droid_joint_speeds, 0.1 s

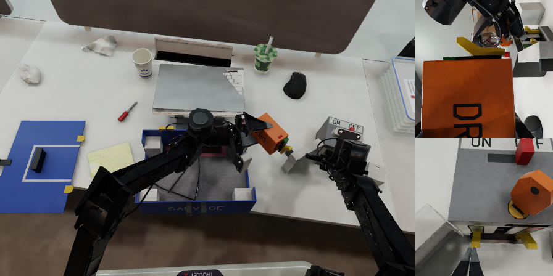R joints -14 77 44 -13 4 5, 352 -409 103, 65 -25 -72, -36 -93 0, 0. L joints -40 128 92 35 46 92, 379 -189 209, 5 -100 0, -1 0 -100, 68. Camera 4 8 850, 49 -5 -87, -4 -100 4

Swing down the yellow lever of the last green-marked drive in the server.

[-0.05, 0.23, 0.13, 0.09, -0.03, -0.03, 1.00, 0.00, 0.00, 0.00, 0.00, 0.00, 0.00, 0.69]
